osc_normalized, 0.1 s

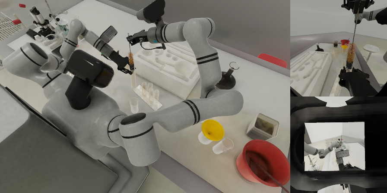R 331 65 482, 7 87 -50, 100 -8 0, 3. L 328 72 281, 14 -84 -53, -99 -17 0, 30. Camera -94 -313 902, 44 31 -84, 57 -82 0

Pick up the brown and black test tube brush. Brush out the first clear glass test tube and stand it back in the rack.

[0.000, 0.000, 0.114, 0.000, 0.000, 0.000, 1.00, 0.002, 0.001, -0.002, 0.000, 0.000, 0.000, 0.42]
